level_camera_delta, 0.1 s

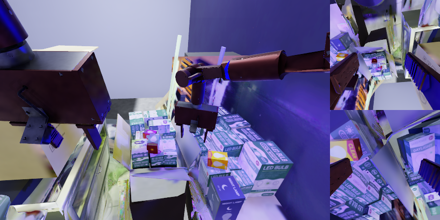R 123 449 535, 2 100 6, -95 0 31, 91. L -163 192 219, 2 97 26, -100 0 6, 68. Base. Camera 781, 0 51 86, 100 0 0

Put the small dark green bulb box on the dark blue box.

R500500500500500500501 L500500500500500500501 B501502511
